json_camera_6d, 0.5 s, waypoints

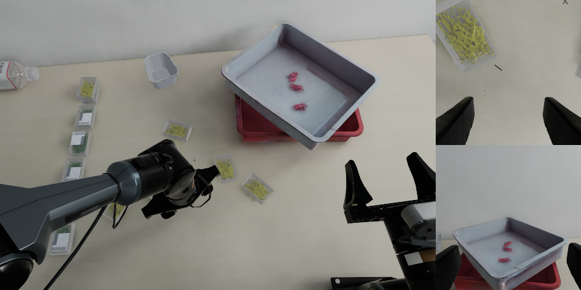R 264 34 513, -14 -88 46, 99 -12 8, 100. L -67 114 688, 4 35 94, 85 -50 15, 62. Camera 721, 1 -49 -87
{"right": {"position": [0.264, 0.034, 0.513], "rotation": [0.016, -0.463, -0.886, 0.990, -0.115, 0.078], "gripper": 0.100}, "left": {"position": [-0.067, 0.114, 0.688], "rotation": [-0.520, -0.793, 0.316, 0.853, -0.500, 0.149], "gripper": 0.062}}

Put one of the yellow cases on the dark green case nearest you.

{"right": {"position": [0.264, 0.034, 0.513], "rotation": [0.015, -0.462, -0.887, 0.990, -0.115, 0.077], "gripper": 0.100}, "left": {"position": [0.093, 0.082, 0.720], "rotation": [-0.722, -0.640, 0.263, 0.691, -0.684, 0.232], "gripper": 0.062}}
